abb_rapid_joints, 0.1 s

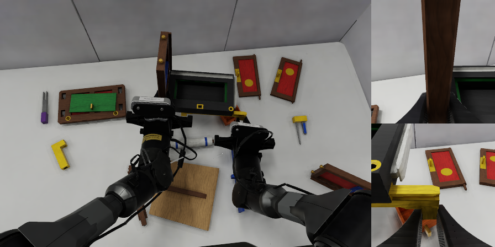R joints 39 120 -44 55 -54 -17, 418 -168 84, 91 -13 -39, -15 -99 -3, 14. L joints -44 117 -67 -57 -42 40, 464 29 170, 94 -14 -32, -16 -99 -4, 16. Camera 156 6 760, 37 -4 -93, -9 -100 1
T_ROB_R: MoveAbsJ [38.6,119.9,-43.5,54.8,-54.3,-17.4], vmax, fine, tool0;
T_ROB_R: g_MoveTo 14.0;
T_ROB_L: MoveAbsJ [-44.0,116.9,-66.7,-57.0,-42.0,39.6], vmax, fine, tool0;
T_ROB_L: g_MoveTo 15.8;

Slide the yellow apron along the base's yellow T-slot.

T_ROB_R: MoveAbsJ [40.9,121.1,-46.8,59.5,-53.9,-20.3], vmax, fine, tool0;
T_ROB_R: g_MoveTo 0.0;
T_ROB_L: MoveAbsJ [-44.0,116.9,-66.7,-57.0,-42.0,39.4], vmax, fine, tool0;
T_ROB_L: g_MoveTo 0.0;
